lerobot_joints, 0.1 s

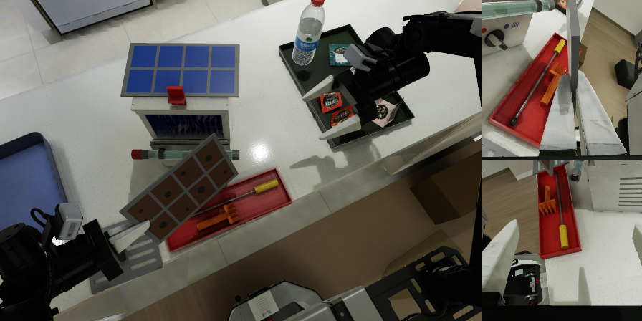R joints -8 133 -98 61 69 -84, 392 -219 195, 8 93 -35, 95 -17 -25, 98. L joints -1 115 -38 -33 -73 17, 334 169 180, 18 -96 -20, -83 -26 49, 4. Camera 174 48 717, 34 -16 -93, -42 -91 0
{"right_j1.pos": -8.2, "right_j2.pos": 132.9, "right_j3.pos": -97.7, "right_j4.pos": 61.4, "right_j5.pos": 68.7, "right_j6.pos": -84.3, "right_grip.pos": 99, "left_j1.pos": -1.5, "left_j2.pos": 115.2, "left_j3.pos": -38.2, "left_j4.pos": -32.8, "left_j5.pos": -72.9, "left_j6.pos": 16.5, "left_grip.pos": 4}

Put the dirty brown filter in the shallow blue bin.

{"right_j1.pos": -12.4, "right_j2.pos": 130.9, "right_j3.pos": -94.0, "right_j4.pos": 55.8, "right_j5.pos": 67.5, "right_j6.pos": -81.0, "right_grip.pos": 100, "left_j1.pos": 2.5, "left_j2.pos": 112.9, "left_j3.pos": -35.2, "left_j4.pos": -34.0, "left_j5.pos": -73.9, "left_j6.pos": 13.2, "left_grip.pos": 0}
